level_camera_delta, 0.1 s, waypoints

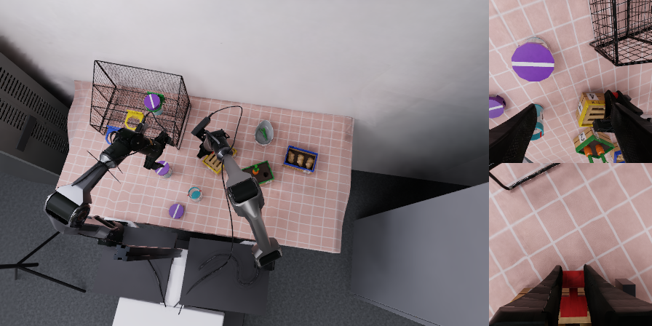R -149 1162 431, -24 95 20, 63 -1 78, 21. L -290 1040 353, 26 96 9, 44 -20 88, 78. Camera 1212, 1 96 29, 100 -1 0

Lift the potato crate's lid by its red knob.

R505476497500500501479 L503501501499501500463
